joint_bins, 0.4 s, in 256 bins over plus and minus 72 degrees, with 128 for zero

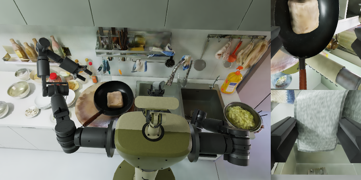R joints -54 102 17 -103 -43 97 60, 507 -49 437, 97 0 -23, 0 -100 0, 47. L joints -164 -58 107 -47 -82 119 -13, 495 439 532, -2 -72 -69, -2 -69 72, 77. Camera -300 51 1392, 63 4 -78, 6 -100 -1

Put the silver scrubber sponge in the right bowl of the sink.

126 112 148 118 166 134 121 140 128 128 128 128 128 128 128 254
